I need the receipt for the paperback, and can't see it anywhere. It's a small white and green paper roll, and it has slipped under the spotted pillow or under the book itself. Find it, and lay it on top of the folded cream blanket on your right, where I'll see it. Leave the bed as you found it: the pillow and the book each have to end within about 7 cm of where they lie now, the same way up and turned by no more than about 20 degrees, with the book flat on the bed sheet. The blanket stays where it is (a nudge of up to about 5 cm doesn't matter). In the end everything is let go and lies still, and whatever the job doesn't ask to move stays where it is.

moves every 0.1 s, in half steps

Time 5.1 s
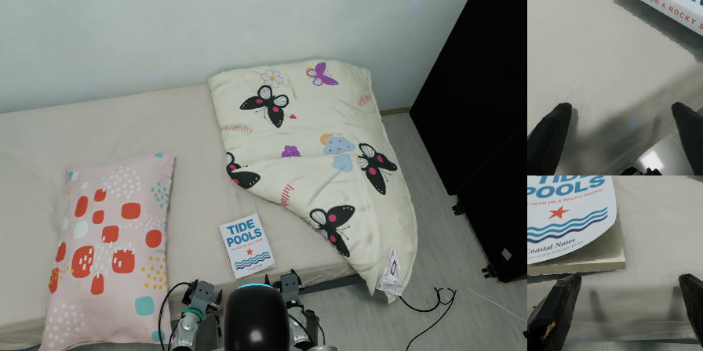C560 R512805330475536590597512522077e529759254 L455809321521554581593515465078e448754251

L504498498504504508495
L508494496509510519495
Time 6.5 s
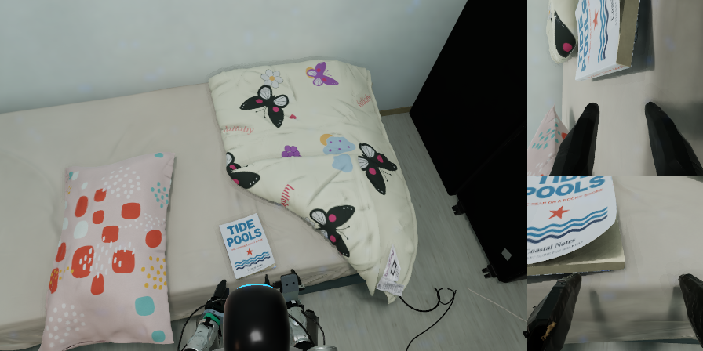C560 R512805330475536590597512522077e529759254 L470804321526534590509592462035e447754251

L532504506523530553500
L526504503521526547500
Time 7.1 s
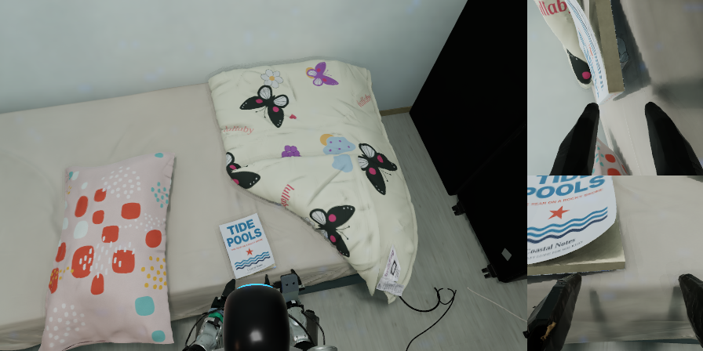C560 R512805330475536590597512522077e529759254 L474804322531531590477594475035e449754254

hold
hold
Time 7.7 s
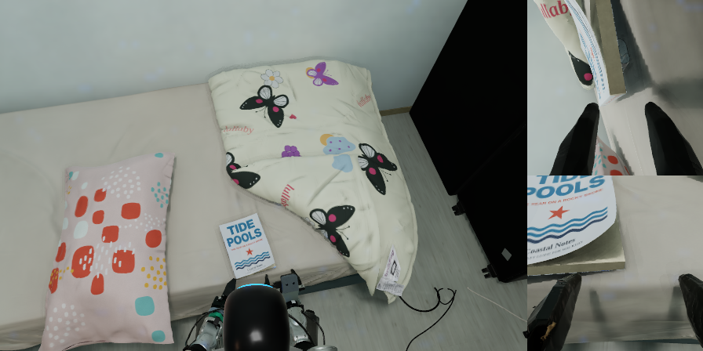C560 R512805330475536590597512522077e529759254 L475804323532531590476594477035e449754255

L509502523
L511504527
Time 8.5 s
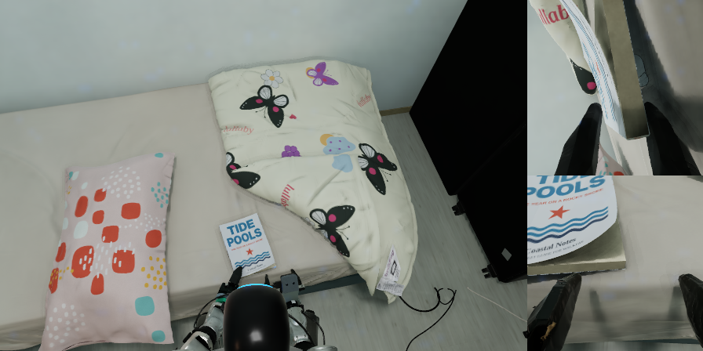C560 R512805330475536590597512522077e529759254 L479805333533530589475594478029e455754266

L496490502504496494484
L496484504506496492488
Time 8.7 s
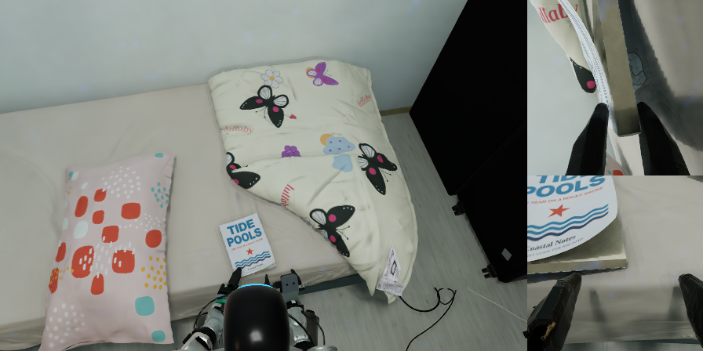C560 R512805330475536590597512522077e529759254 L479805332533529590476595478020e455754266

L500474506509498490488
L498468506509498488490
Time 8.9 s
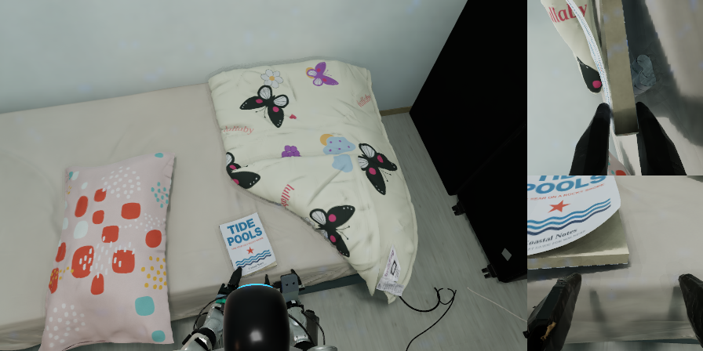C560 R512805330475536590597512522077e529759254 L480802332534525591478596482018e455754265

L496466506511496489482
L494466504509496488484
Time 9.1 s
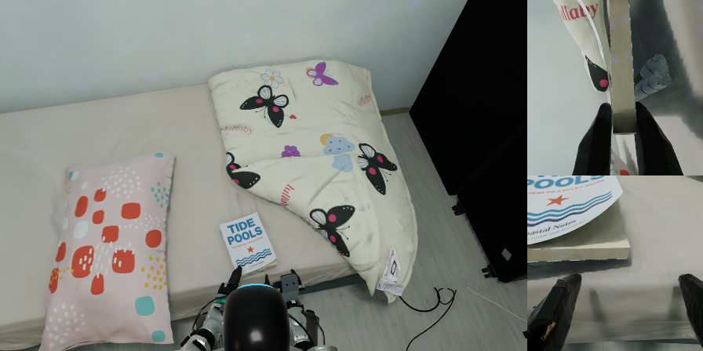C560 R512805330475536590597512522077e529759254 L480800332535522591481597484015e453754263

L486454501509496486485
L480434503511496483486
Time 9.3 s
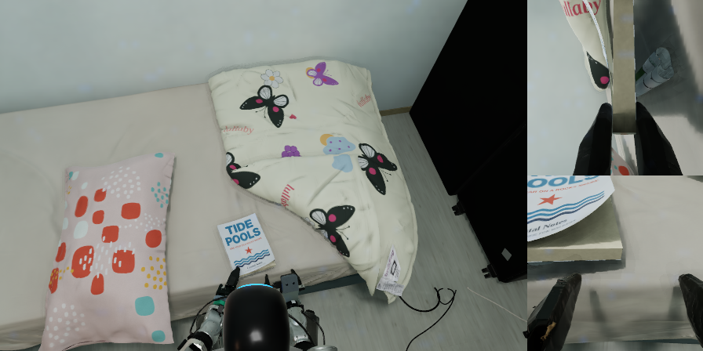C560 R512805330475536590597512522077e529759254 L478798331534522592483597483015e451754260

L484414507515496479486
L487402511517496475490
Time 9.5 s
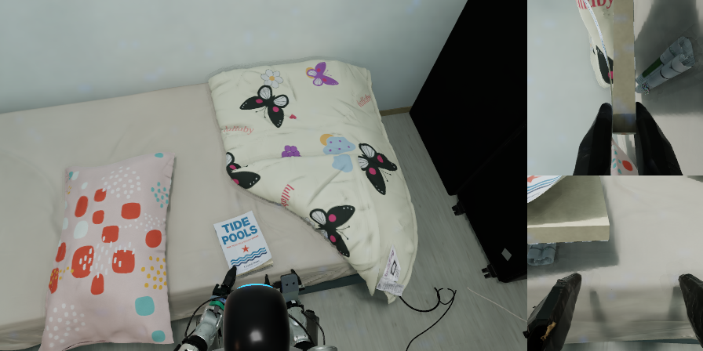C560 R512805330475536590597512522077e529759254 L476792331534517592488598486015e448754257

L493428512513498481490
L497456512511498489490
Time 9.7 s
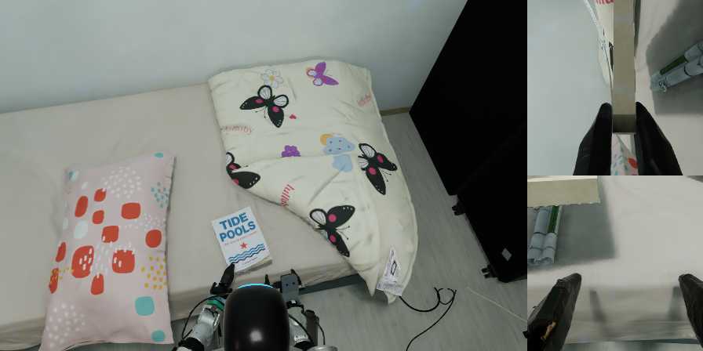C560 R512805330475536590597512522077e529759254 L476787331534514593493599488015e446753255

L499478510506498494490
L498484508506498496490
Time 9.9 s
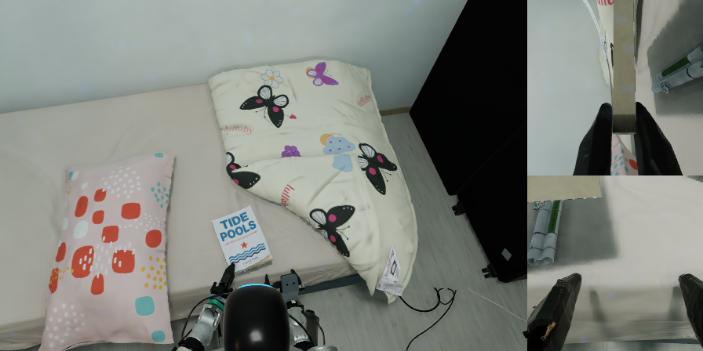C560 R512805330475536590597512522077e529759254 L476787331534513593493599488015e446753255

L498482508506498496490
L498482508506498496490
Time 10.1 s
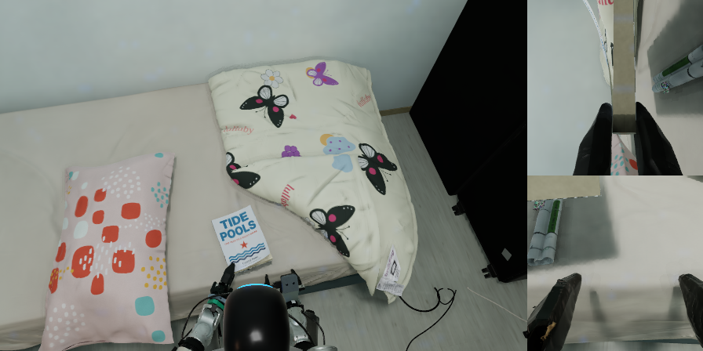C560 R512805330475536590597512522077e529759254 L476787332534513593494599489015e446753255

L500484508506498496490
L498492504
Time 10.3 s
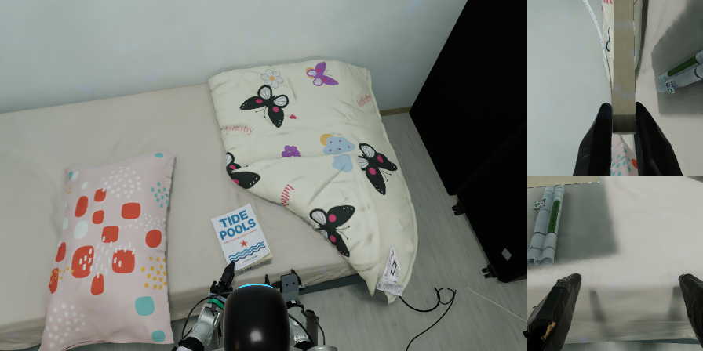C560 R512805330475536590597512522077e529759254 L476786332534511593495599490015e446753255

L500496504
hold
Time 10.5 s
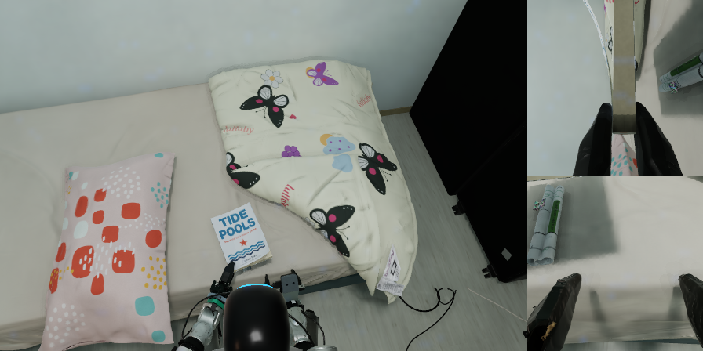C560 R512805330475536590597512522077e529759254 L476785332534510594495599491015e446753255

hold
hold
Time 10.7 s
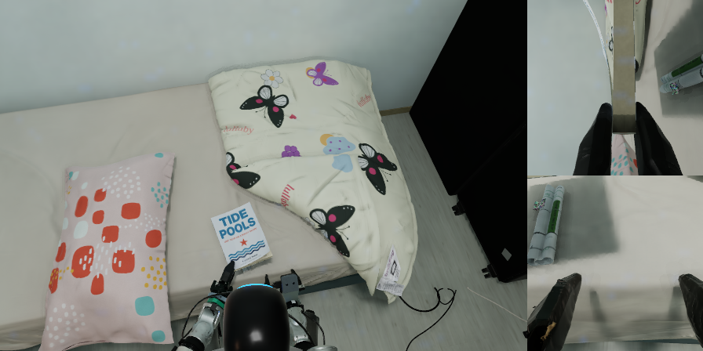C560 R512805330475536590597512522077e529759254 L476785333534510594495599491015e446753255

hold
hold
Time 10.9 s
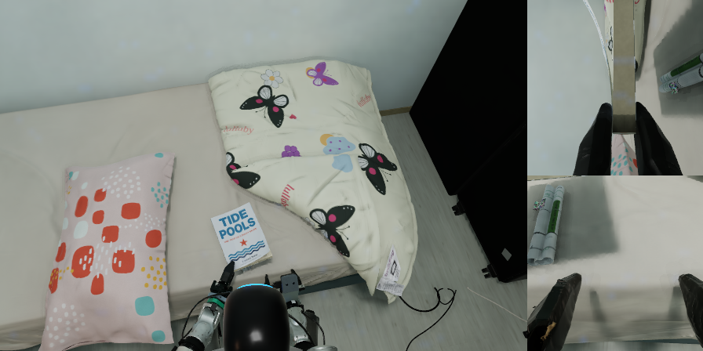C560 R512805330475536590597512522077e529759254 L476785333534510594495599491015e446753255

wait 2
L482496497
L466494494
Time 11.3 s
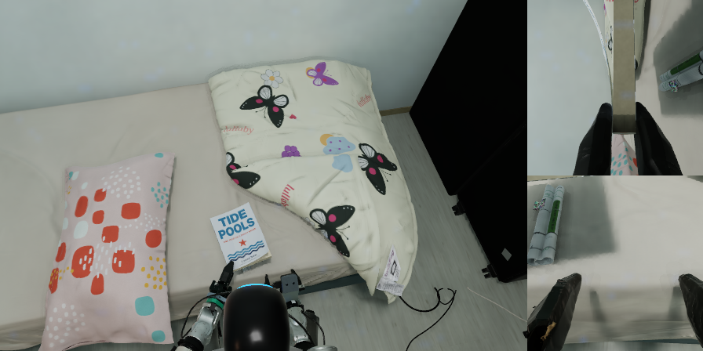C560 R512805330475536590597512522077e529759254 L474785332533510594494599491015e445753255

L443490489
L431486486500498498490
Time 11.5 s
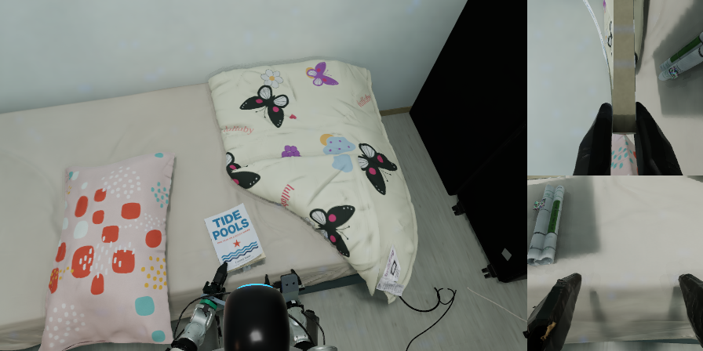C560 R512805330475536590597512522077e529759254 L468785331533511594494599491015e442752254

L433486486
R488496501496498498494 L433484488
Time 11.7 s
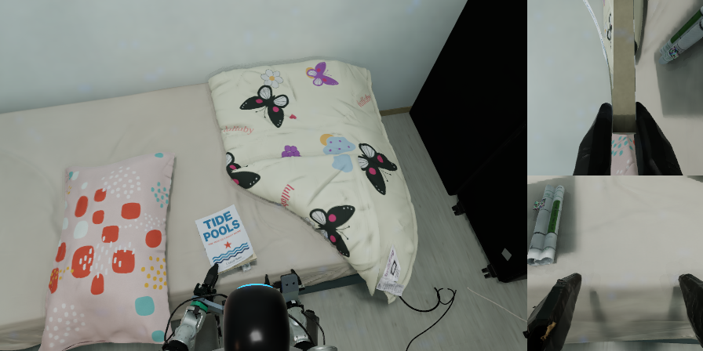C560 R512805330475536590597512522076e529759254 L462784330533511594494599490015e438750252

R476492505492496496494 L429484488
R472490506492496494500 L431486488500498498490
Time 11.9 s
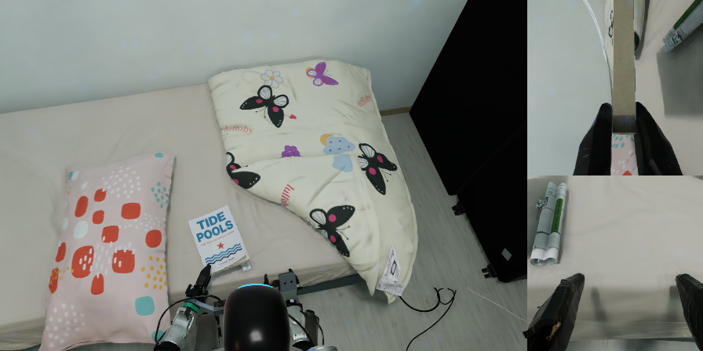C560 R510804331475538589597510523072e528758253 L456782329533510594495599491015e435748251

R453486511486492491487 L427488488
R435482512483490487487 L419490485498496498490
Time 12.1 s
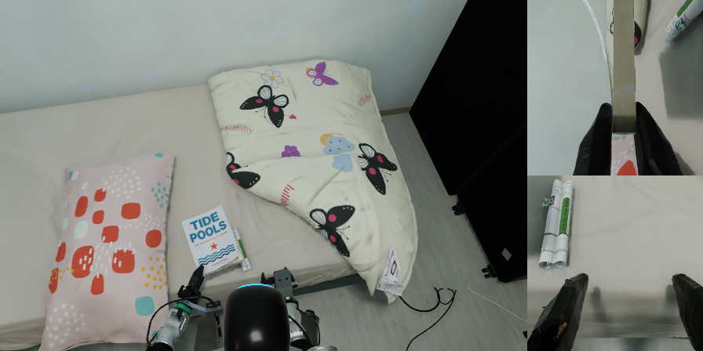C560 R506803332474543587597509524064e527758253 L451781328533510594495599491015e432746251

R435480512483490487493 L423490486
R435486518483488485500 L429492488498494500490
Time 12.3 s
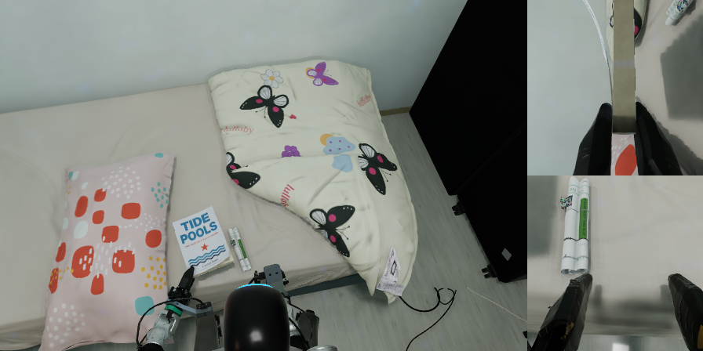C560 R501802333473548583596506527060e524758255 L445780327532510594495599491015e430744251

R437492523481488487500 L439492489
R437496523483490487500 L438494491
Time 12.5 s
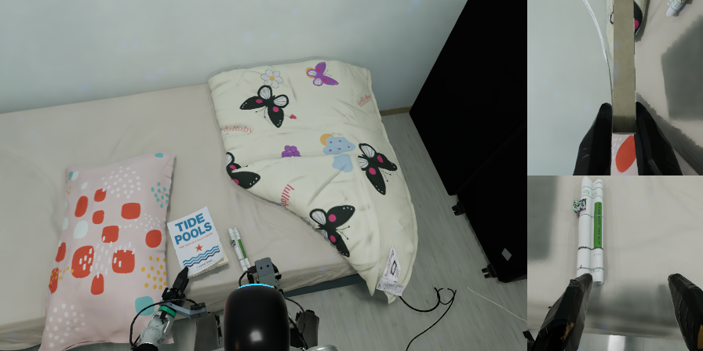C560 R495800336472553580595504530060e522758258 L441780326532510594496599491015e428743251

R459502510486494491500 L456496492
R468508506488494491500 L466498494
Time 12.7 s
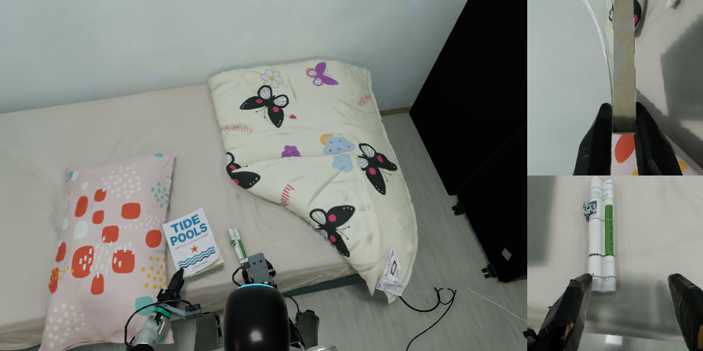C560 R492801337473557577595503531060e519757262 L438780326532511594496599490015e427742251

R469506508490494493500 L472494496
R465502510492494496500 L470496496
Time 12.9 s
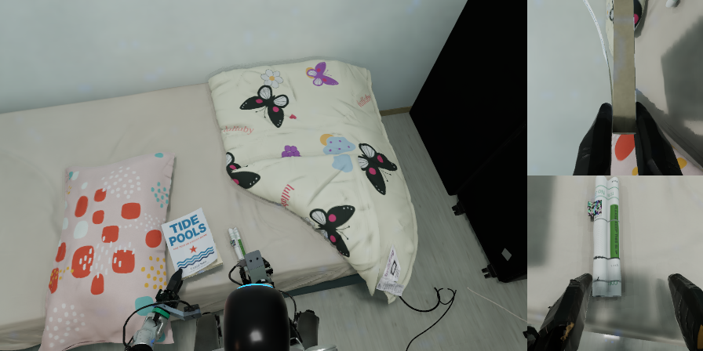C560 R490801338473559576594502533060e518757264 L437780325532511594496599490015e427742251

R471502508492496496500 L474496499
R476502507494496496500 L476496499
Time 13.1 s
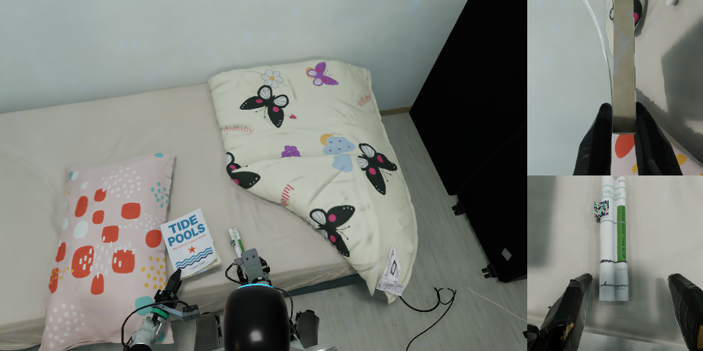C560 R488801339473561574594501534060e517756266 L436780325532511594496599490015e427741251

R480500507494498498500 L478496501
R482500505496498498500 L480496501
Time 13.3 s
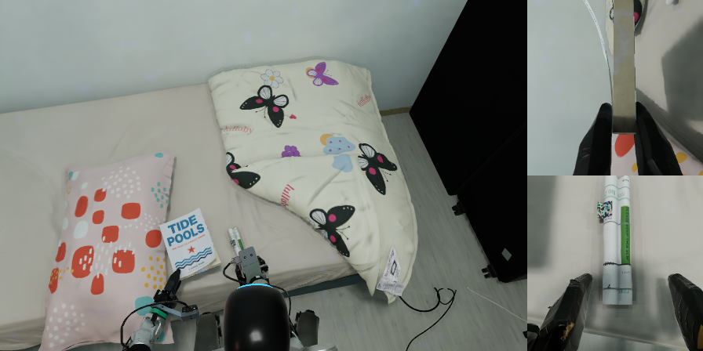C560 R487802340473563573594500534060e516756267 L436780325532511594496599490015e427741251

R480498507496498498500 L482496501
R478498507496496498500 L482496499
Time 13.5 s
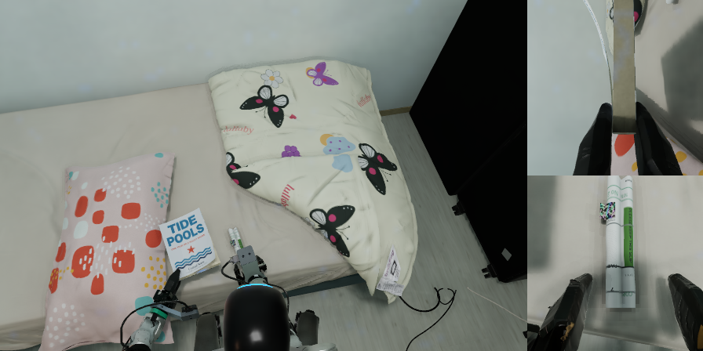C560 R485802340473564572594500535060e516755269 L436780325532511594496599490015e427741251

R482498505 L484496501
R488498501 L484496501
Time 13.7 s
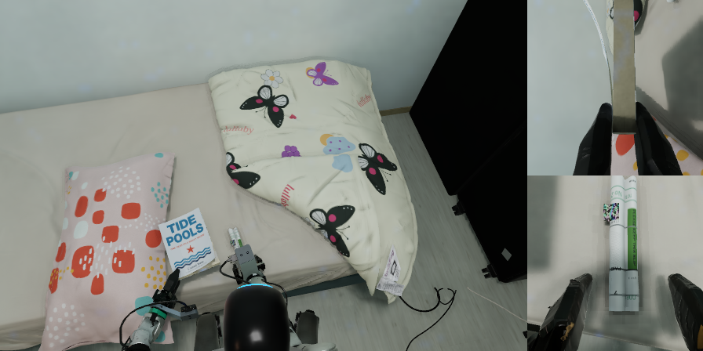C560 R485802340473565571594500535060e515755270 L435779325532511594496599490015e426741251

R490496501 L486498499
R490494503 L490500499
